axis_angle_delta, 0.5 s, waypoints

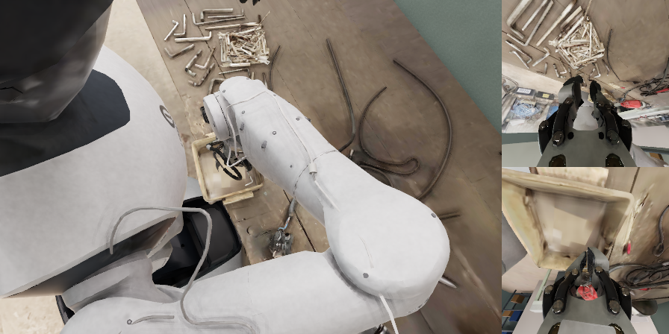R 241 9 63, 0 0 -100, 100 0 0, 2. L 423 348 173, -13 -14 -98, 63 -78 3, 12. Camera 145 -233 775, 14 30 -94, 91 -42 0

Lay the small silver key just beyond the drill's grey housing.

right position: 2.7 -3.5 4.1; rotation: 0.07 0.08 -0.99 0.1; gripper: 0.0
left position: 0.0 0.0 0.0; rotation: 0.73 0.23 -0.64 0.1
